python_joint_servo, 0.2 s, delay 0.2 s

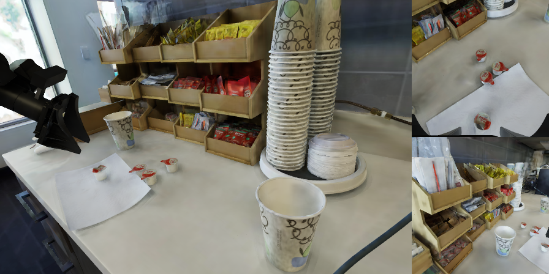R joints 29 99 90 -59 49 65, 381 93 106, 59 -54 -60, -71 -70 -6, 54. Camera 206 -502 320, 67 63 -39, 66 -75 -10
arm.servo_j([0.505, 1.731, 1.579, -1.026, 0.859, 1.142])
arm.gripper.move(0.054)

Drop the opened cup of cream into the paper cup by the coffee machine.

arm.servo_j([0.547, 1.806, 1.525, -1.020, 0.966, 1.262])
